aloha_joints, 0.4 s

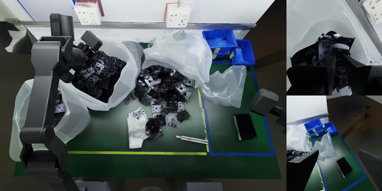R joints -25 69 79 -49 -1 0, 312 -374 302, 70 -31 -64, -41 -91 -1, 86. L joints 1 119 122 -63 0 -48, 509 235 208, 51 1 -86, 64 -67 37, 12. Camera 153 15 761, 35 0 -94, 1 -100 0
[0.011, 2.072, 2.122, -1.092, -0.002, -0.832, 0.14, -0.435, 1.213, 1.379, -0.863, -0.017, -0.006, 1.00]

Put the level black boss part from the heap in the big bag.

[0.013, 2.060, 2.080, -1.057, 0.002, -0.835, 0.00, -0.435, 1.213, 1.379, -0.863, -0.017, -0.006, 1.00]
